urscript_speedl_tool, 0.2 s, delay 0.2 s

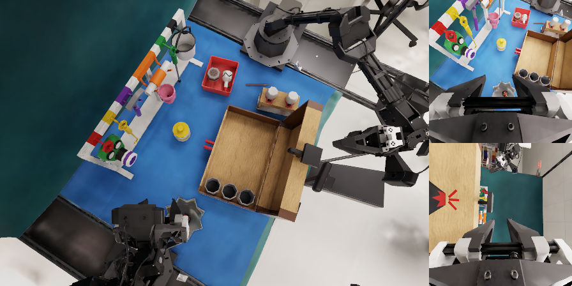R 308 578 150, -99 -9 -13, 11 -98 -13, 27. L -128 609 12, 0 71 71, 100 -1 2, 59. Camera 891, 0 97 25, 100 0 0

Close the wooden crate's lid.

speedl(in_tool([0.000, -0.007, 0.006, 0.00, -0.02, 0.04]), a=5) # right
rq_move(151) # right
speedl(in_tool([0.000, 0.000, 0.000, 0.00, 0.00, 0.00]), a=5) # left
rq_move(31) # left
